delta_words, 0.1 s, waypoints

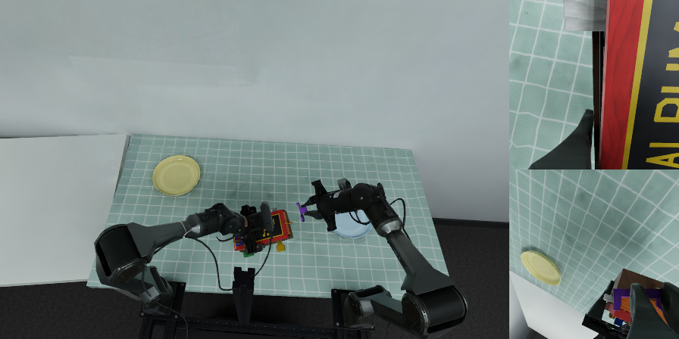R 181 810 367, -48 85 21, 31 39 -86, 16. L 38 904 325, 45 88 15, 15 10 -98, 87. Camera 1025, 2 85 53, 100 -3 0

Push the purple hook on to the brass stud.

R down 1 tipaway 0 close 15 L right 6 up 8 away 2 tipaway 1 tipright 2 close 13
